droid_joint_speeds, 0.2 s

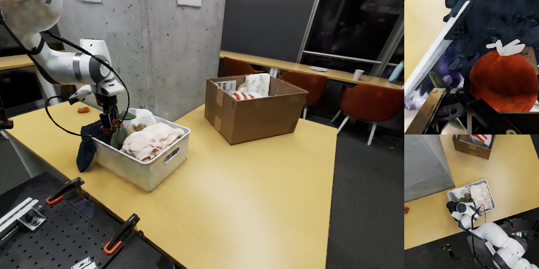R joints 9 36 16 -108 -18 142 84, 578 254 172, 1 -2 -100, 75 67 0, 73. Camera 168 -435 621, 72 44 -54, 55 -83 6

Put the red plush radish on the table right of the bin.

[-0.09, -0.46, 0.09, 0.06, 0.26, -0.49, -0.21, 0.62]
